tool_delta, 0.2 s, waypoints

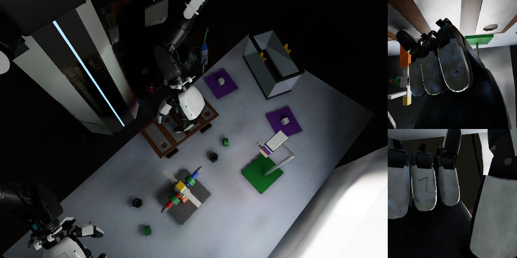R -269 783 -59, 75 63 19, -24 0 97, 41, tips 39 101 69, 40 35 74, 23 74 8, 39 72 -5, 53 72 -17. L -80 750 305, -56 48 -68, 83 40 -40, 43, tips 29 -106 73, 30 -38 76, 19 -74 9, 32 -73 -5, 47 -73 -20. Camera 857, 0 93 36, 100 0 0

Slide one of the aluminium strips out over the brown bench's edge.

R500500500500500500506t500499500i500501500 L515489500502503496505t500501500i500500500
